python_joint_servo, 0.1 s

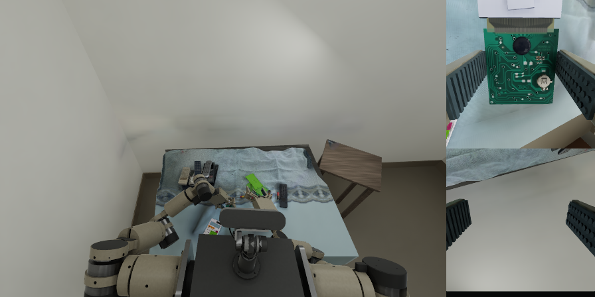R joints 140 -110 16 101 -27 -97 74, 438 -78 249, 89 22 -39, -12 95 28, 75. L joints -134 -107 141 -85 -32 91 -69, 409 39 78, 1 -49 -87, 10 -87 49, 56. Camera -123 67 1183, 66 2 -75, 5 -100 2
right.servo_j([2.450, -1.912, 0.274, 1.768, -0.478, -1.695, 1.288])
right.gripper.move(0.075)
left.servo_j([-2.346, -1.866, 2.466, -1.483, -0.551, 1.593, -1.209])
left.gripper.move(0.056)

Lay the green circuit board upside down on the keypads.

left.servo_j([-2.231, -1.914, 2.581, -1.566, -0.361, 1.768, -1.102])
left.gripper.move(0.052)
